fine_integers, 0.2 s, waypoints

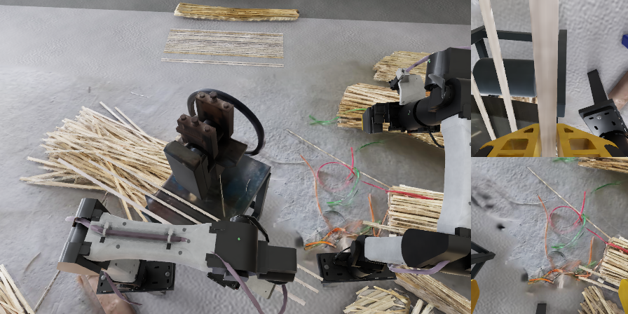R 274 -353 597, 49 -1 -87, -1 -100 1, 94. L -6 42 469, 17 4 -98, -84 52 -13, 9. Camera -136 40 1144, 52 -2 -86, -4 -100 0
27445,-35271,59654,30321,-100,7923,9400,-577,4201,46883,-14597,25885,-745,880

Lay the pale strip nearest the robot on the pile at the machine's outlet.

27448,-35273,59662,30319,-100,7928,9400,6182,15322,47113,-16284,24895,-1481,448
